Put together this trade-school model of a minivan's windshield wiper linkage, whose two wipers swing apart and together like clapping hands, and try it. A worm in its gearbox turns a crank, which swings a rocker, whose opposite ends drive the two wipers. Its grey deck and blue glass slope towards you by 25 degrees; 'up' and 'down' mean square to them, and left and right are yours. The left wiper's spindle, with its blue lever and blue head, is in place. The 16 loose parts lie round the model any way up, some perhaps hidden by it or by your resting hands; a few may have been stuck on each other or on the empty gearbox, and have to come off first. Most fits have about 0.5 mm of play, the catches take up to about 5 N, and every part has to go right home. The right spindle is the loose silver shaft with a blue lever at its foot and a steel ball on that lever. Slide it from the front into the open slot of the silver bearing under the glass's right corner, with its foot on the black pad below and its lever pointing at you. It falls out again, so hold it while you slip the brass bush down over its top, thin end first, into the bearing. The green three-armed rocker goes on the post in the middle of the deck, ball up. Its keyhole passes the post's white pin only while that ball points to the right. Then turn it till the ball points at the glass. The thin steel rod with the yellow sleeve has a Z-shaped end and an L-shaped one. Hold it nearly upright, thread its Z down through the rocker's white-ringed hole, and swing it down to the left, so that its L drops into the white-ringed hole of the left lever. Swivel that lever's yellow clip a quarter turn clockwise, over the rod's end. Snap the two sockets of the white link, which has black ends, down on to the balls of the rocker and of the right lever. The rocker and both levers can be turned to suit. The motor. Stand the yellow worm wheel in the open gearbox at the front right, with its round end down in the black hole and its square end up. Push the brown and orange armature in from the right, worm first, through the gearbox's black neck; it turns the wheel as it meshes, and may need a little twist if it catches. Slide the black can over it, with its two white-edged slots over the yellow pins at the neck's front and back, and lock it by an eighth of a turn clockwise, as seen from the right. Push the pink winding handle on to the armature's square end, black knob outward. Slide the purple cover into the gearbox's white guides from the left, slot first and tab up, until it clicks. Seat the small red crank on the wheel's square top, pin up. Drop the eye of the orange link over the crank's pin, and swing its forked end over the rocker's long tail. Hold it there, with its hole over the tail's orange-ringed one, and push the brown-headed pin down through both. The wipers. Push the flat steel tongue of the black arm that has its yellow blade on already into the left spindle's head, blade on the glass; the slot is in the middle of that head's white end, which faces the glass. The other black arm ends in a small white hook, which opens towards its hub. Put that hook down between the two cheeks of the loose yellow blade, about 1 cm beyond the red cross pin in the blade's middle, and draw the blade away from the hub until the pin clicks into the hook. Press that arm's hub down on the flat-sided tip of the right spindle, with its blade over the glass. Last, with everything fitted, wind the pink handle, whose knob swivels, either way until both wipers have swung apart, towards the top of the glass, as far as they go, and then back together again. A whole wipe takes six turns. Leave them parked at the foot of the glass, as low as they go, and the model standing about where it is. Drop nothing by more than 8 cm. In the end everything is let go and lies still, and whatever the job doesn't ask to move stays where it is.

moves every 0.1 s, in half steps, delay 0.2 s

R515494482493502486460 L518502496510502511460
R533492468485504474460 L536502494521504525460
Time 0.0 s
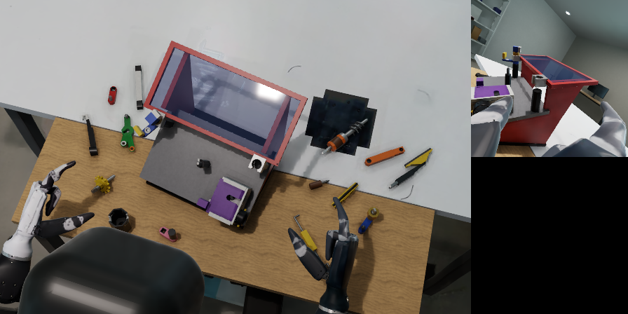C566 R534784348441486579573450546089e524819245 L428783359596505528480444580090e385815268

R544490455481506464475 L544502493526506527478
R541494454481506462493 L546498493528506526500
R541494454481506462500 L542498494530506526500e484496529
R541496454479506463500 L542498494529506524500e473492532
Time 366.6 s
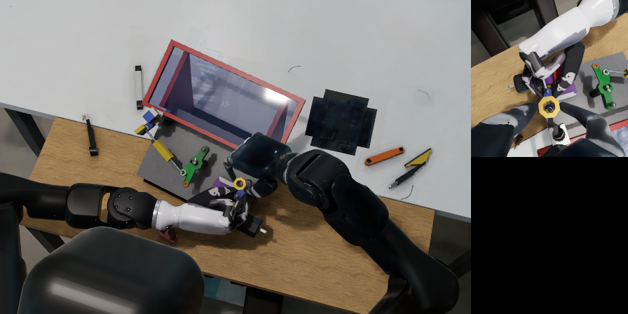C566 R501773360478597494428488568021e571751308 L501796363564509576575509435012e393775352

R504494505
hold
hold
hold
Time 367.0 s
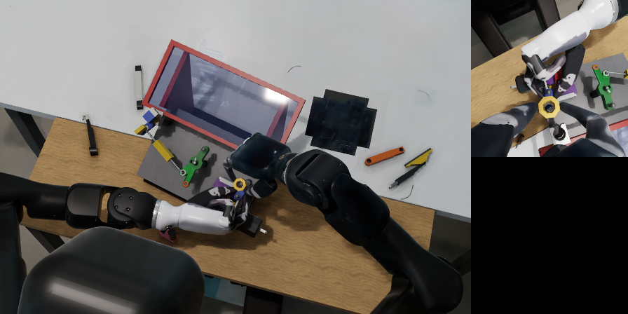C566 R501772360479598494428489568021e572749308 L501796363564509576575509435012e393775352

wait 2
R513492514
R526484527
R530478532
R527480529
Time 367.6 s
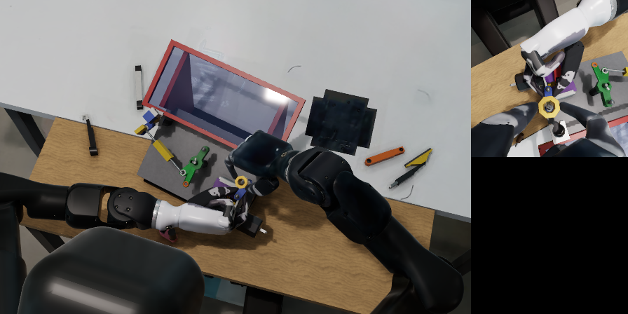C566 R502771362478597494428488569021e572748308 L501796363564509576575509435012e393775352

R522484522
R513492513
R511494509
R511494509e503480501
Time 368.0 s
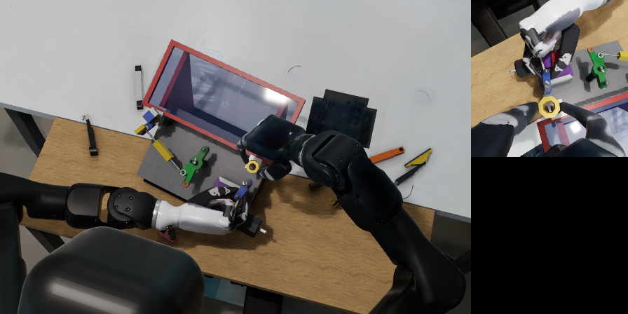C566 R507767367478597495429487569021e572745308 L501796363564509576575509435012e393775352

R512492511e503478501
R513486513
R511486513
R510490511
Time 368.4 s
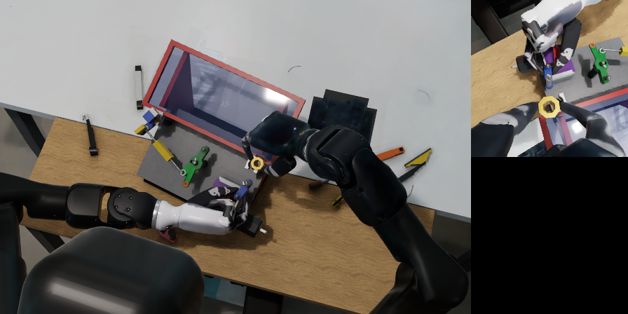C566 R509767368479597494429489569021e572743308 L501796363564509576575509435012e393775352

R507494508
R501496504
hold
hold
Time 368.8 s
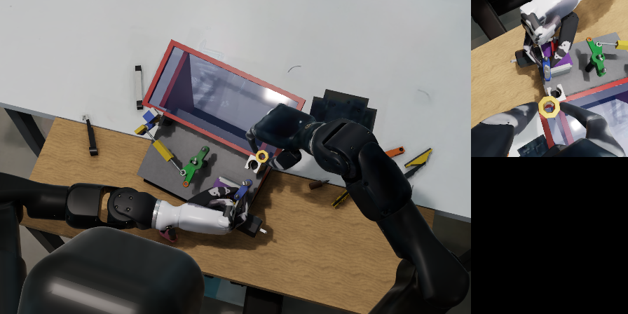C566 R511765371478597495429488569021e572742309 L501796363564509576575509435012e393775352

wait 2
L502502506497496499492
L502506512497494497492
L503504509497494497492
L503504509497494497492
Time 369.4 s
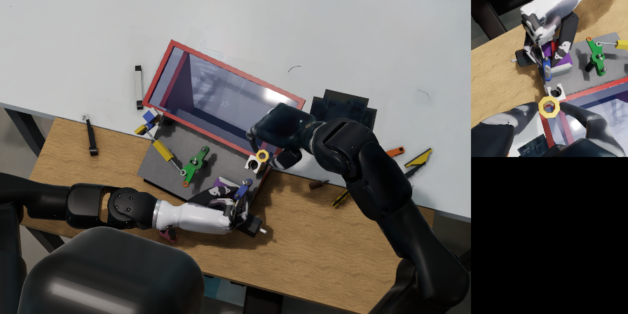C566 R511765371478598495429488569021e572742309 L501797364564509577576508436012e393775352

L504504511496494495492
L503504509494494496492
L504500507497498499492
L506494506e502512495
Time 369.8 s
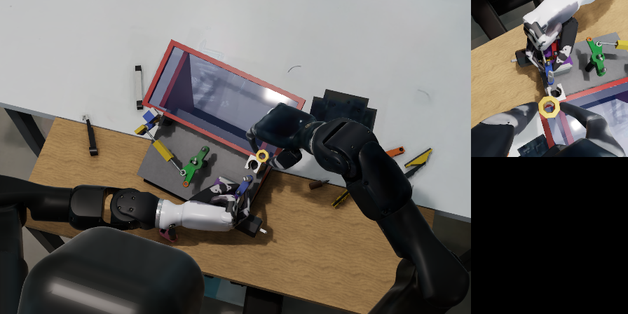C566 R511765371478598495429488569021e572742309 L502798366561509579579506439012e394777351

L504494505e502512495
L501496502
hold
hold
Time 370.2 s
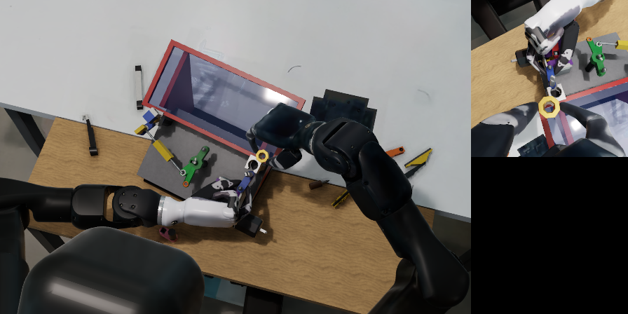C566 R511765370478598495429488569021e572742309 L503797368560509579579504439012e395779351

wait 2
L502498499
L503496501
L503496501
L503496501502500499492
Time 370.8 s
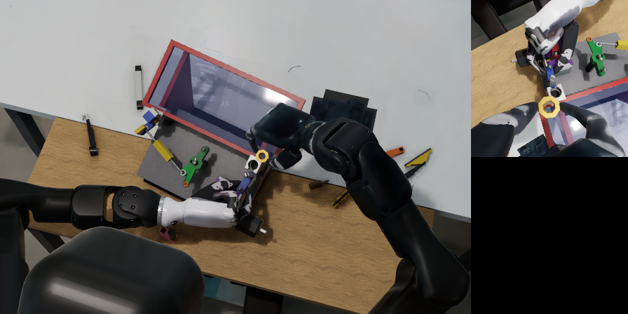C566 R511765370478598495429488569021e572742309 L503797368560510579579505440012e395779350

L503494503
L503494503
L501496504
L501498502
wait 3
L502496499
L502494499
L501494497498502501492
L501492497
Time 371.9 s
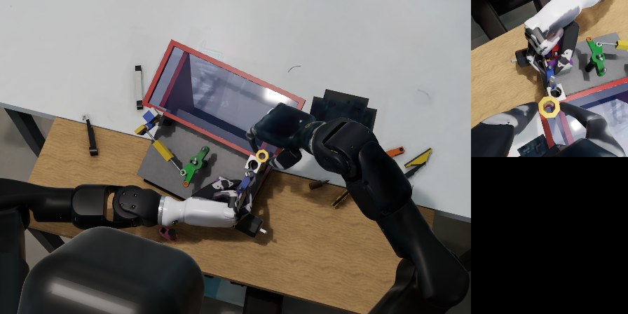C566 R511765370478598495429488569021e572742309 L503797368560509579579505439012e395779351

L501494497
hold
hold
hold
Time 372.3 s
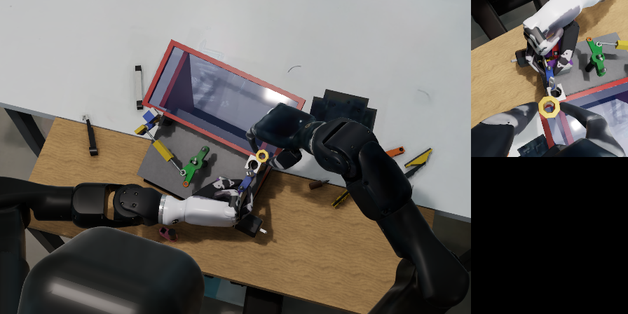C566 R511765370478598495429488569021e572742309 L503796368560510579579505439012e395778351

L499500503
L499500504497498499492
L500500506
L500500506
L501500508
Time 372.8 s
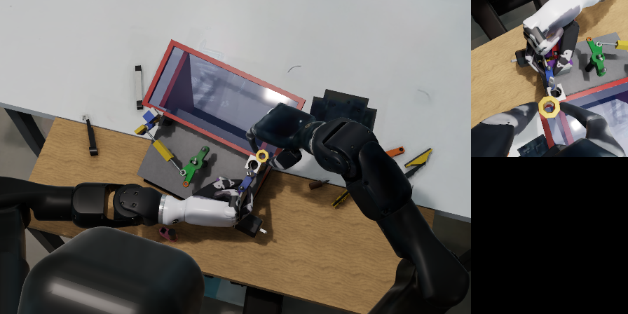C566 R511765370478598495429488569021e572742309 L503795368561510579579504439012e395778351

L502498506
L502498506
L502498506
L504498505
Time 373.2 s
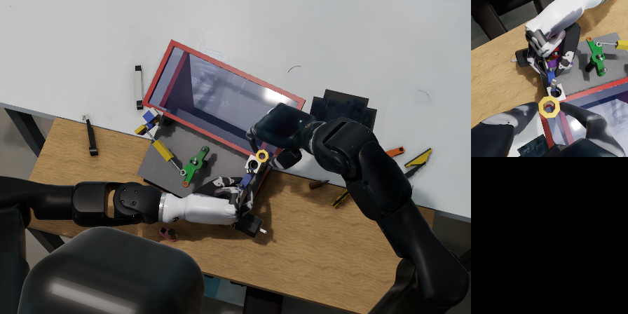C566 R511765370478598495429488569021e572742309 L503795369560510579579504439012e395778351

L504496505
L504496505
L504496505
L504496507
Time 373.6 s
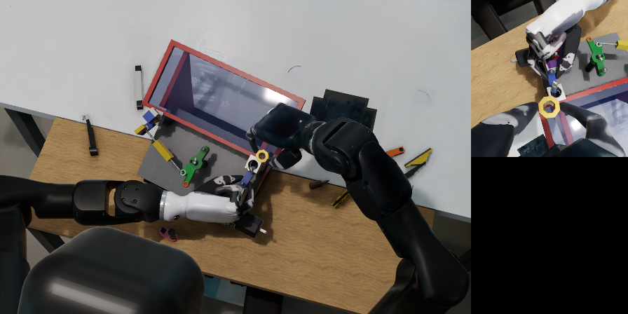C566 R511765370478598495429488569021e572742309 L504795370560510579579504439012e396778351

L504496507
L504496507
L504496505
L503498503
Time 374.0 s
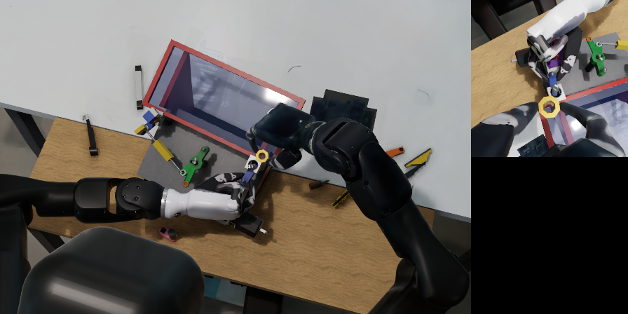C566 R511765370478598495429488569021e572742309 L504794371560510579580504440012e396777352

hold
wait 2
R487506494500504500490
R476512491501506502490 L503498501
R478512491
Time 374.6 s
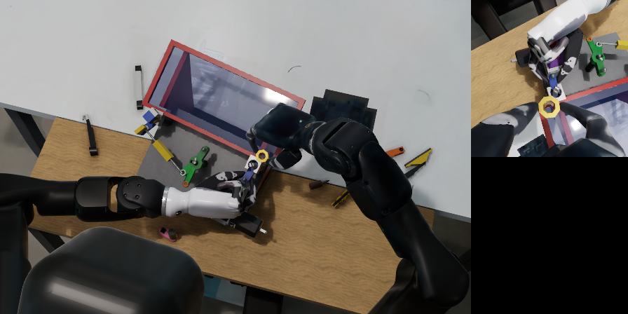C566 R511765370478598495429488569021e572742309 L505794371560510579580504440012e397777352

R481514494501504502490
R484512495
R483512493500504500490
R484510495
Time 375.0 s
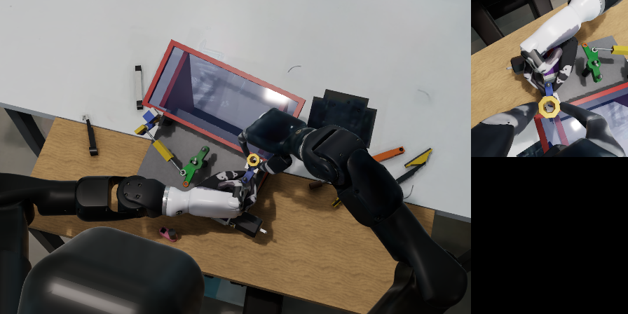C566 R506766369477597496431487571021e572743309 L505794371560510579580504440012e397777352

R486508496501504502490
R494512502
R502516506
R504516507
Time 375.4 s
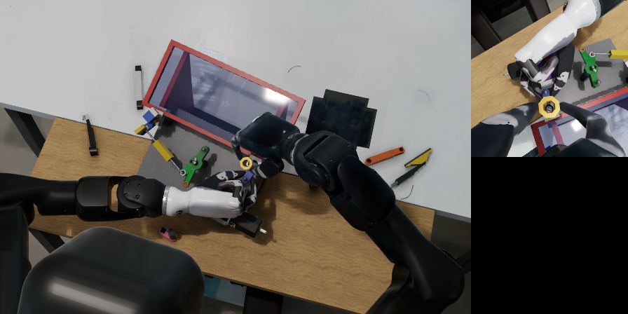C566 R504767368477597497433486573021e571744309 L505794371560510579580504440012e397777352

R504510505
R501506502
R501504502
R501504502
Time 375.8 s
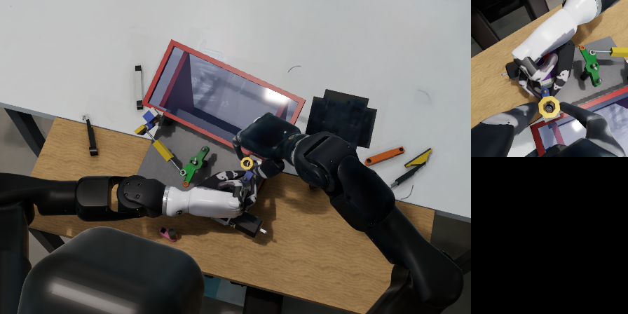C566 R504769369476597497433486573021e571745309 L505794371560510579580504439012e397777352

hold
hold
hold
hold
hold
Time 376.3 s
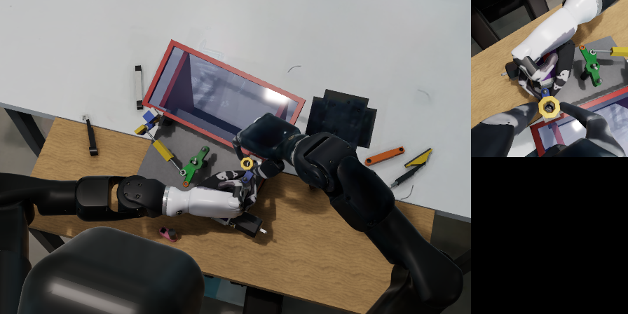C566 R504769369476597497433486573021e571746309 L505794371560510579580504439012e397777352

hold
R503506501
R503510503499498503490
R503512503
R503510501
R501508502
R501508502
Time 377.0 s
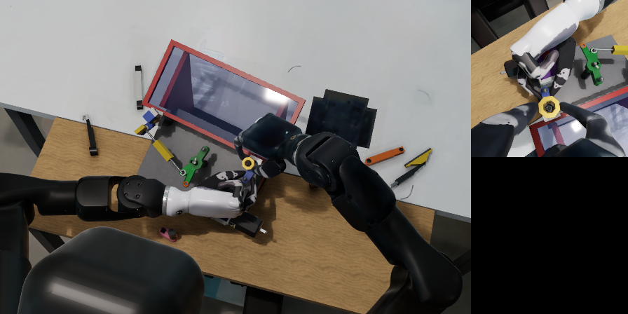C566 R505771369476597496433486573021e571747309 L505794371560510579580504439012e397777352

R503508503
R501508502
R501508504
R501508502
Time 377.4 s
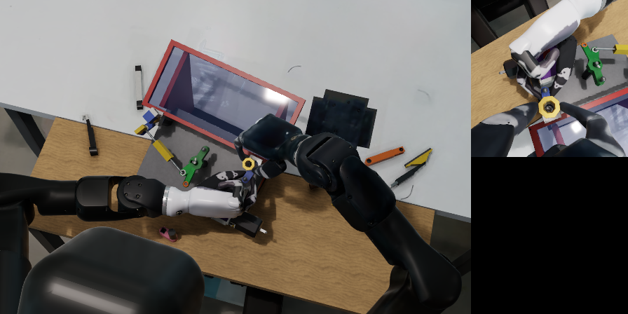C566 R505772370475597496433486573021e571747309 L505794371560510579580504439012e397777352

R503506501
hold
hold
hold
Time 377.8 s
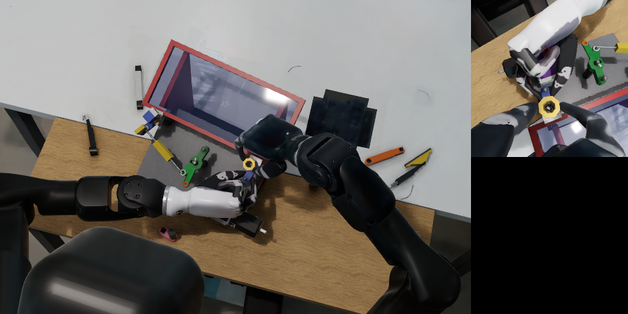C566 R505773370475597496433486573021e571748309 L505794371560510579580504440012e397777352

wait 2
R501504502
R501508504
R501510504
R501510502
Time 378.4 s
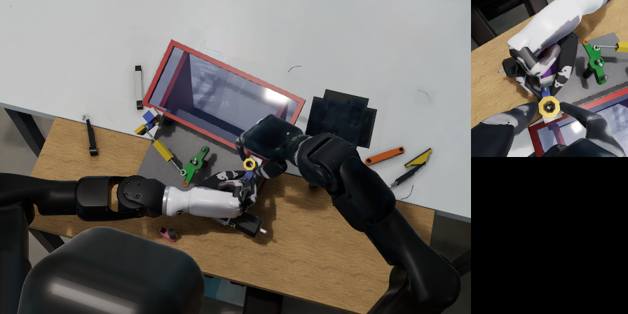C566 R506774370475597496433486573021e571748309 L505794371560510579580504439012e397777352

R501512504
R501512504
R501510504
R501508502
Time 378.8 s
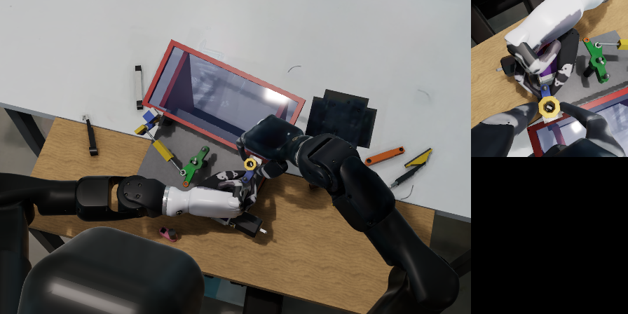C566 R506775371475597496433486573021e571749309 L505794371560510579580504440012e397777352

R499508503
R499508504
R501510504
R501508502
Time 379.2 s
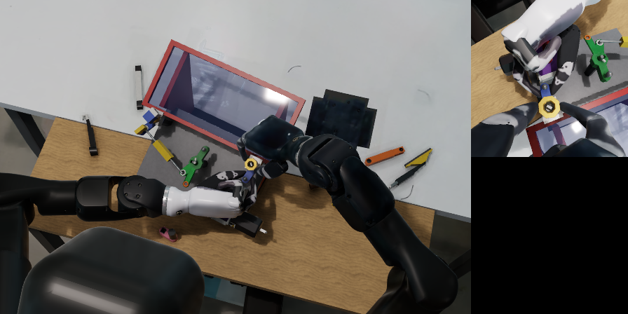C566 R506777372475597496433486573021e571750309 L505794371560510579580504440012e397777352

R501510504
R502514506
R502512506
R501506502
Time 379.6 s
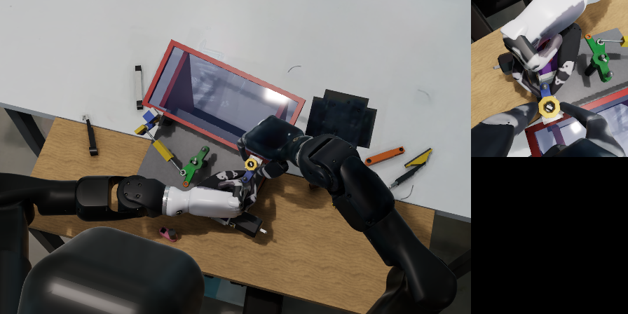C566 R506779373475597497433485573021e570751309 L505794372560510579580504440012e397777352

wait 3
R501504502
R501508504
R501510504
R501510504
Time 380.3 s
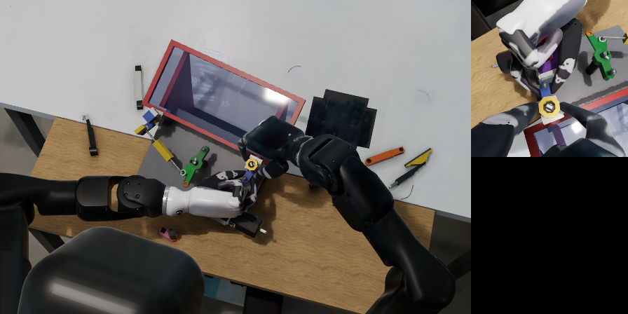C566 R507780373475597496433485573021e570752309 L505794372560510579580504440012e397777352

R503510503
R503508501
R502506499
R502504499
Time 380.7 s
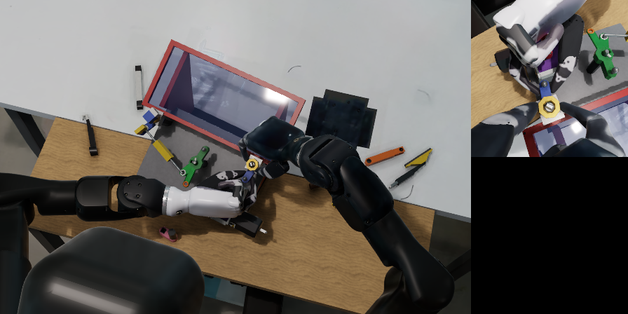C566 R507781373475597497433485573021e570753309 L505794372560510579580504440012e397777352

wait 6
R500502500499500498522 L500500500500500500526
R500502500499500498522 L500500500500500500526
R500500500499500498513 L500500500500500500515
R496494501500500500505
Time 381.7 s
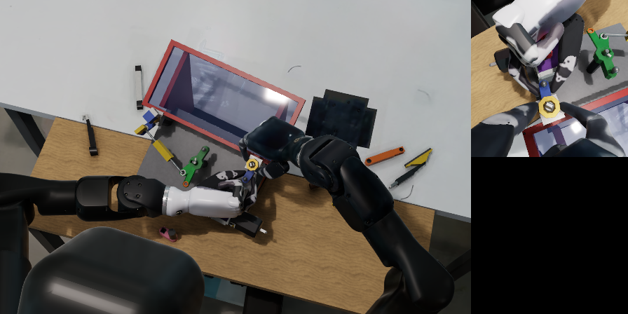C566 R507782373475597496433486573026e570753309 L505794372560510579580504440020e397777352

R498488501 L494500494
R502482499 L492500488
R503484501 L492500490
R503484501 L490502495
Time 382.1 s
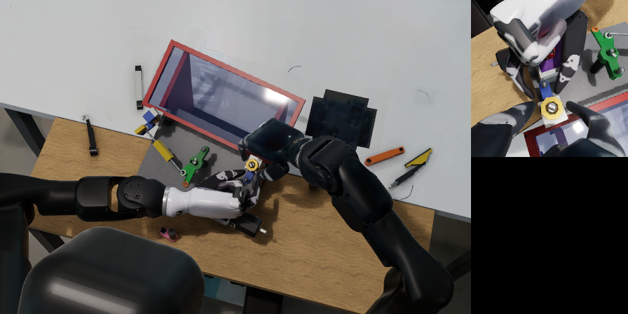C566 R507782373476597496432487573033e570753309 L505793370560510579579503439027e397777352

R504482501 L487502494
R505480502 L486502490
R505478502 L485504488
R505482502 L489506491
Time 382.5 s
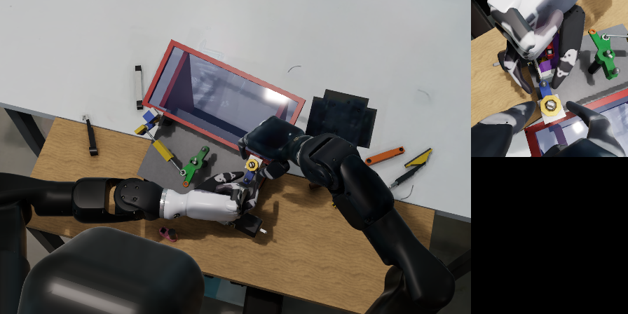C566 R507780373476597496432487572033e570751309 L504792369561509579579503439027e396776352

R503488503 L492506496
R503492501 L496506499
R500494500 L496506501
R500496500 L496506501
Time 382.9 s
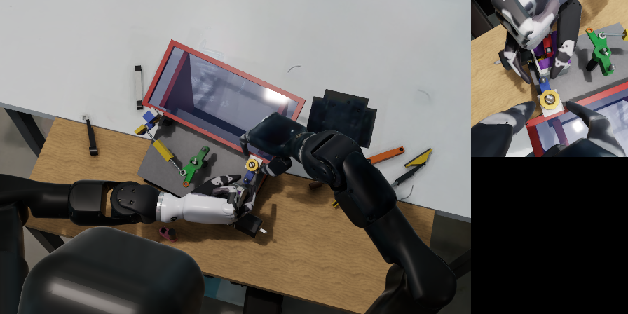C566 R508778374476597496433487573033e570750309 L503791367561509579579503439027e394776352

R500496500 L496506501
L496506501
L498504501
hold
hold
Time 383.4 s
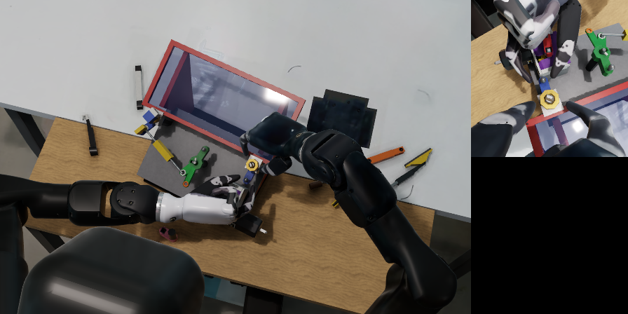C566 R508778374476597496433487573033e570750309 L503792368560510579579503439027e394776351

hold
R516484492503506503500 L470498493500500500505
R533470486506510506500 L441496488500500500505
R532480489505508502500 L451498493
R539496485508514504500 L448498503495498498500
R540498476511520507500 L438494504491500492500
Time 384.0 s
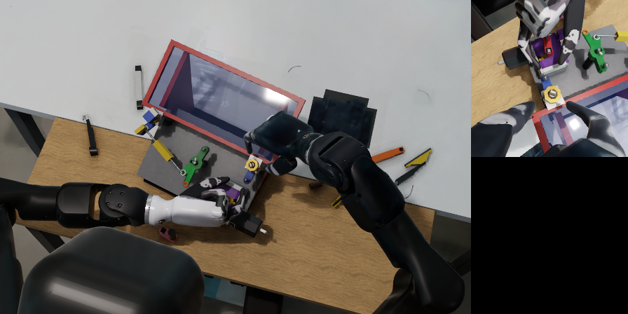C566 R511773372474597500435483574033e573749306 L496792367560510579580504440029e388775350

R551502470511522509500 L423496509489500491500
R542510479506516504500 L447500512494498494500
R542514475506516504500 L448502514494496496500e457508466
R544506468509518508500 L439502514492496496500e450510460
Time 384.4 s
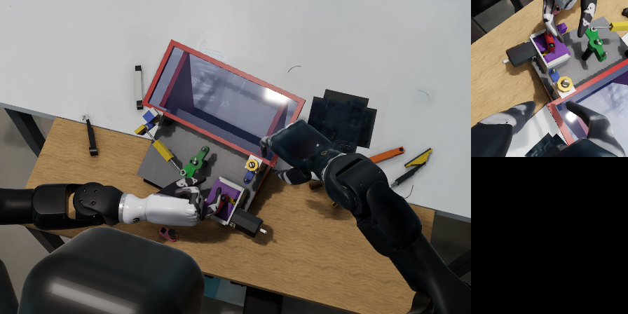C566 R517770368469595509444474579033e580751298 L485792367561512578579499439029e378773346

R553508459511522509500 L423506522490492495500
R543514471506516504500 L446506516493494498500
R542520467504516505500 L450508521493494498500
R542512462509520508500 L441506526490496497500e465504465
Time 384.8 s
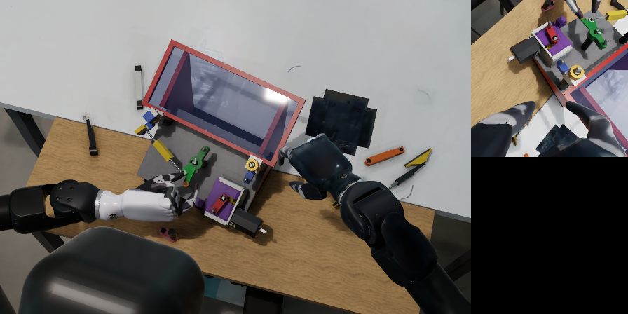C566 R524770362466592520456465583033e587754286 L473793370559514580581494441029e368774339

R550514453509522508500 L428508535490492497500e461506459
R539520466504516505500e514532440 L450510526493492498500
R538520464504516505500e510536437 L454516526492492501500
R537524454505518509500 L448514535490492497500
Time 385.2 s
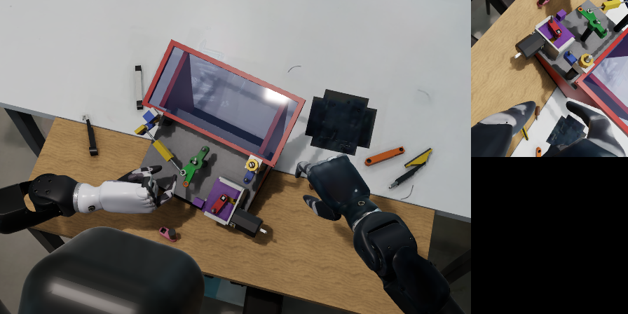C566 R530769357464588530466457584033e590757276 L464794374557517580582490443029e363773334

R543530445508522510500 L438514547490488497500e483508474
R536528462502516506500 L458510531494492500500e490518476
R532530457499516504500 L465514533492490501500
R537518454507520508500 L462518545489490499500
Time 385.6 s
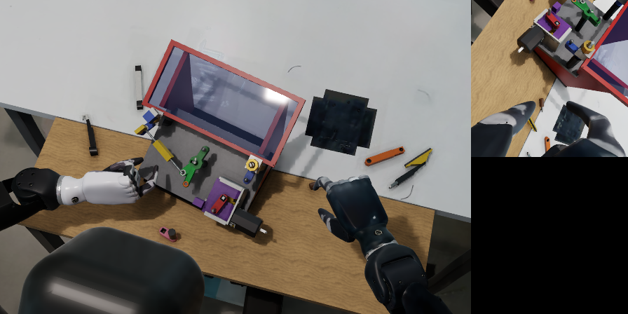C566 R537769350463583541479449584033e592762263 L454797380553521582585487448029e360773331

R545520445510522509500e493536405 L455524555489488499500
R532530457499514504500e488538434 L472512537494492500500
R525544456496514508500 L482512540494490502500
R529530450504518511500 L482518553492486503500e517518507
